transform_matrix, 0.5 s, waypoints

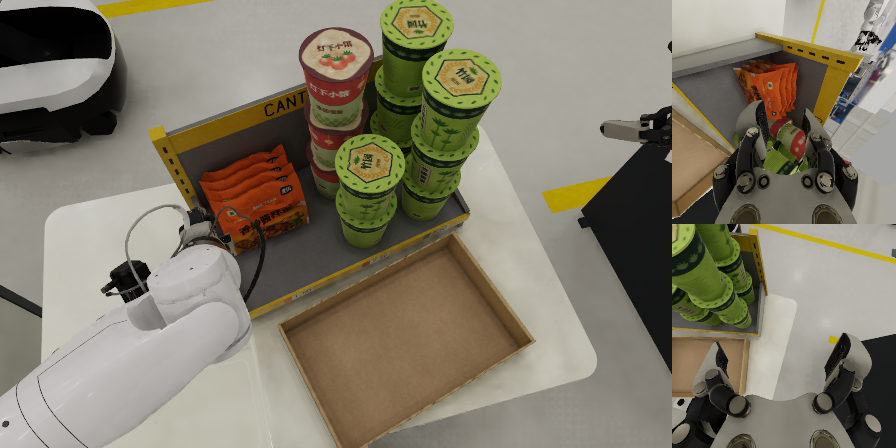R 492 -438 407, 79 21 -57, 25 -97 0, 125. L 551 159 271, 74 4 -67, 66 12 74, 44. Camera 196 63 897, 44 -13 -89, -28 -96 0
right matrix: 0.557 0.250 0.792 0.492 0.141 -0.968 0.206 -0.438 0.818 -0.003 -0.575 0.407; gripper: 0.125
left matrix: -0.111 0.662 0.741 0.551 0.992 0.119 0.043 0.159 -0.060 0.740 -0.670 0.271; gripper: 0.044

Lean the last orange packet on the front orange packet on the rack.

right matrix: 0.556 0.251 0.793 0.492 0.141 -0.968 0.207 -0.438 0.819 -0.004 -0.573 0.407; gripper: 0.126
left matrix: -0.107 0.660 0.744 0.500 0.992 0.119 0.036 0.279 -0.065 0.742 -0.667 0.325
